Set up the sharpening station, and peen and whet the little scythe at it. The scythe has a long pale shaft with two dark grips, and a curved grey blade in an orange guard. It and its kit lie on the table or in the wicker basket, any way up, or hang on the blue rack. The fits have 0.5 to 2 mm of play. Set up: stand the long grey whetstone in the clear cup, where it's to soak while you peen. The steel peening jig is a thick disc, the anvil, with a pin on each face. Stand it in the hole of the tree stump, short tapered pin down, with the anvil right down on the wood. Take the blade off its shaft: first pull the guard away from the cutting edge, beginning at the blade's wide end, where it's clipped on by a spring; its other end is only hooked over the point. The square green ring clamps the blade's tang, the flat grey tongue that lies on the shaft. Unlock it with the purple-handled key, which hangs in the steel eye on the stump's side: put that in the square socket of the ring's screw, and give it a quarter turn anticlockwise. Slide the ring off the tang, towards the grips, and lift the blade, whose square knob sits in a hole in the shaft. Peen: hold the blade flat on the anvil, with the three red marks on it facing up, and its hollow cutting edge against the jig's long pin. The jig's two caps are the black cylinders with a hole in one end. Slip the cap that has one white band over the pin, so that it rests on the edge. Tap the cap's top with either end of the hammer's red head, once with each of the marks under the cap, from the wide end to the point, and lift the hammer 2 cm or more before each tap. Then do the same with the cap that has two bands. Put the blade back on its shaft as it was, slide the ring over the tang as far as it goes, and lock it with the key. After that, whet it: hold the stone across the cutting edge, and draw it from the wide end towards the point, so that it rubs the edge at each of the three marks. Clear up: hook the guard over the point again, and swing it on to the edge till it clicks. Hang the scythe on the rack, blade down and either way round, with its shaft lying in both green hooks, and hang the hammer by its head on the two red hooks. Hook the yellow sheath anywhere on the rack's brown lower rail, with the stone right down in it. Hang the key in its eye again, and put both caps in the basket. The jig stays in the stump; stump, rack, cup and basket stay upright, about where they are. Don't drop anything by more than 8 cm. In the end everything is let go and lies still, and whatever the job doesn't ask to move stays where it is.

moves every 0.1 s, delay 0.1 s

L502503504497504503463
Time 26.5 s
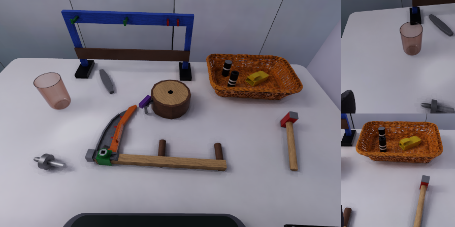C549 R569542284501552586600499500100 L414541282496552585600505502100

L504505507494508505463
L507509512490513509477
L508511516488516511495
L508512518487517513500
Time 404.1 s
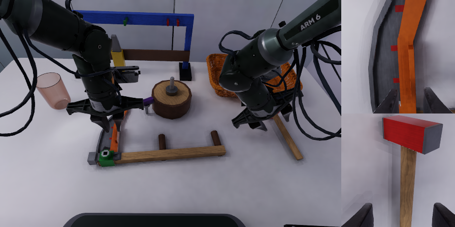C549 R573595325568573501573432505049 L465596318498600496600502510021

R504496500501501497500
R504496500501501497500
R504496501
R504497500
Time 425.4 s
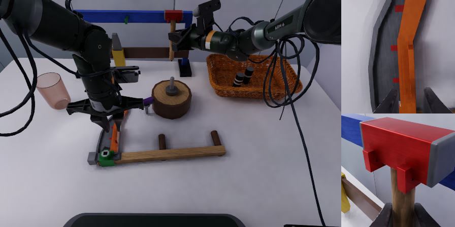C549 R502571398427524564566503575016 L465596318498600496600502510022

R498501488
R499501487
R498501486
R497501489
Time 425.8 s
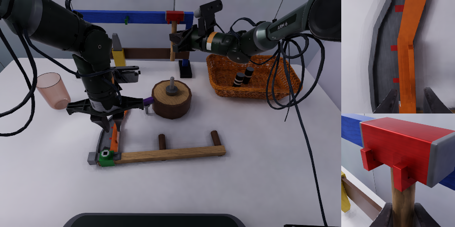C549 R502571396428524565567503574016 L465596318498600496600502510022

R497501491
R497501493
R496501493
R496501493
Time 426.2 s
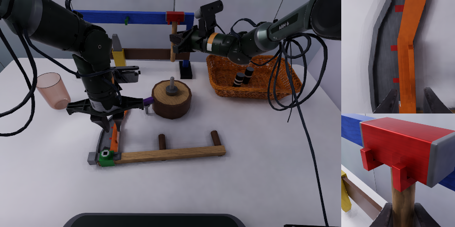C549 R503571395428524565567503574016 L465596318498600496600502510022

R496501493
R496501494
R496500496
R497500497
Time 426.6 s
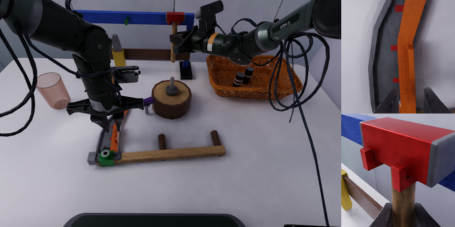C549 R503571395428524565567503574016 L465596318498600496600502510022

R497500498
R497500498
R497500498
R497500498
R498500499
R498500499
R498500499
R498500499
R498500499
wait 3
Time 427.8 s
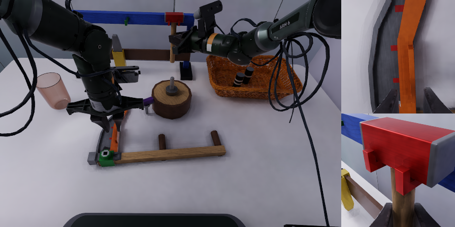C549 R502571394427524564566503575016 L465596318498600496600502510022

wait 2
R501500503
R501500504
R501499504500501500515
R501499504500501500515
R501500504499501501512
R505500507
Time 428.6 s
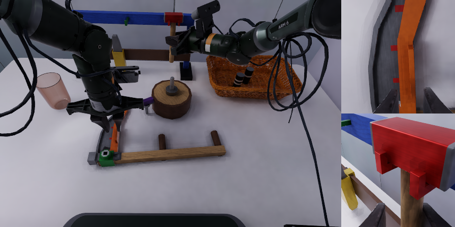C549 R500571393426525562564502576029 L465596318498600496600502510022

R508500508499503501500
R508501507498503501500
R507504505498503501500
R505504504498502500500
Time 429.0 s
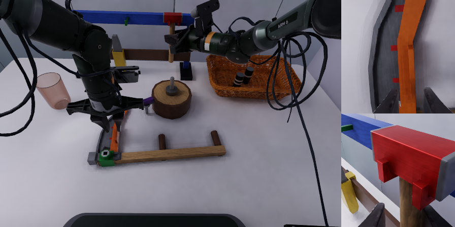C549 R500570393425524562564501576029 L465596318498600496600502510022

R505504504
R504503503
R502503501
R501503500
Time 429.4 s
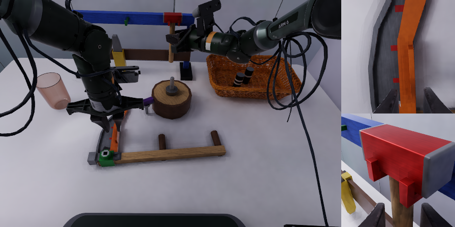C549 R501570394426524563566503576029 L465596318498600496600502510022

R500502500
hold
hold
hold
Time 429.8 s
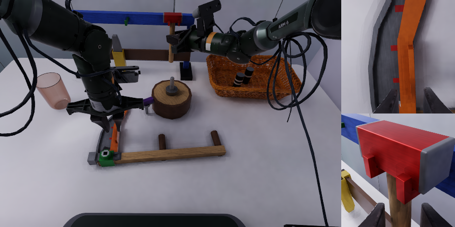C549 R501571394427524563566503575029 L465596318498600496600502510022

hold
R509498491 L502500498500506500540
R519495483 L504499496500511500540
R527492475 L507499494500517500526
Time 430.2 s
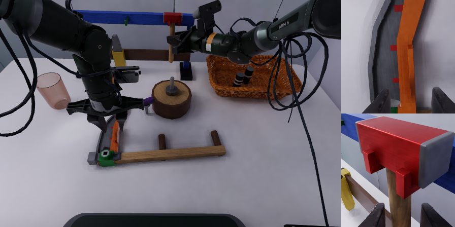C549 R502572393427526563566503575029 L465596318498600496600502507045

R530484471 L508498493500521500506
R529478468503499501500 L508498492500522500500
R527476466503499501500 L507498493500522500500
R520479471503499501500 L506498494500517500500
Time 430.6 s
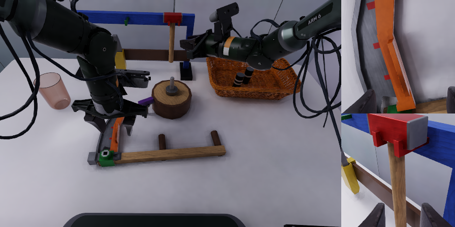C549 R513570385428527564567504574029 L468596316498600497599501486061

R520480471503498501500 L505498494500517500500
R522480469502498501500 L506498494501518500500
R520482472 L505498495501516499500
R511486482 L506498494500518500500
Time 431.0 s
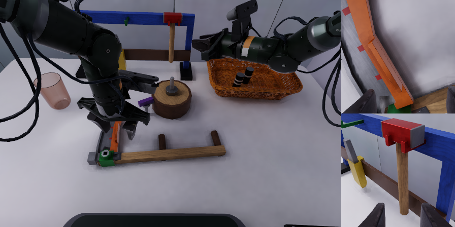C549 R520565376428526564567504574029 L469595314498600497595501467061

R503490490 L506498493500520500500
R499493494 L507498492500523500500
R498494495 L508498492500524500500
R499494495 L508498492501525500500
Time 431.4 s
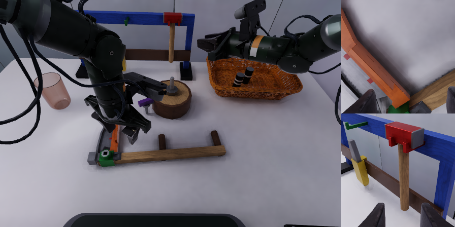C549 R522563373427526564567503575029 L471595312498600498585500447061

R499494495 L509498492501525500500
R499495496 L508498492501525499500
R499497498 L508498492501525500500
L508497493501524500500
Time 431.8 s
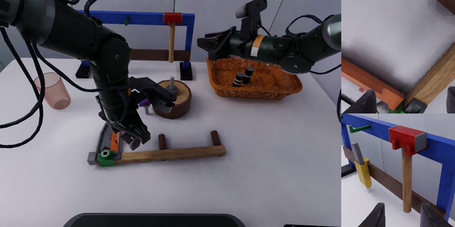C549 R522562372427525563566503575029 L474594310499600498568500426061

L508498492500524500500
L508497493500525500500
L508498493501525500500
L505499494500517500500
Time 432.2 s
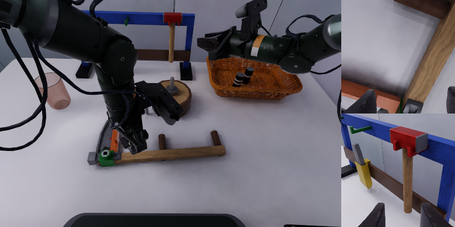C549 R522561372426525563566503575029 L477593308500600499546499411061

L504499494500515500500
L504499495500515500500
L505499495500515500500
L505498495500517500500
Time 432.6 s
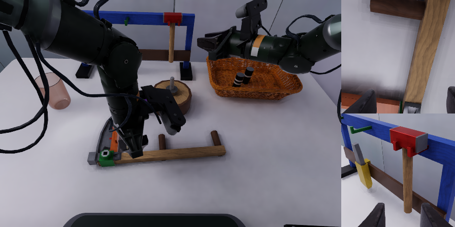C549 R522561372426525563566503575029 L479593307500600499529499404061

L506499494500517500500
L505499494500516500500
L503500496500510500500
L501500497500505500500
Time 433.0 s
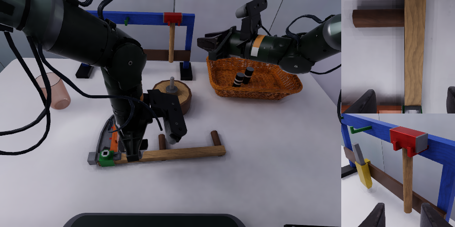C549 R522561372426525563566503575029 L481593305501600500512499401061

hold
hold
hold
L499511498499501501481
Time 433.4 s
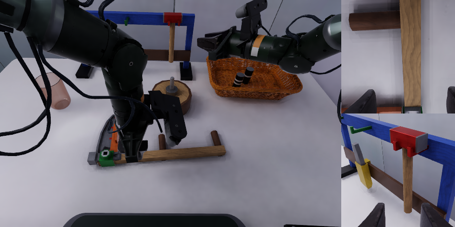C549 R522561372426525563566503575029 L481593305501600500510500401061

L499520498499502501481
L499524497499502501490
L498526496
L498523497
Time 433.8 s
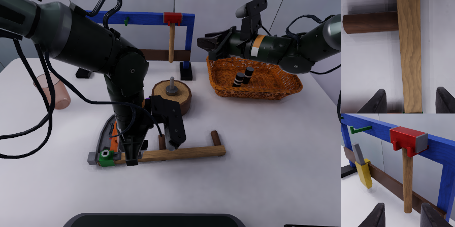C549 R522561372426525563566503575029 L481596305501600499508499400043

L499520497
L499517497
L498515497
L498515497
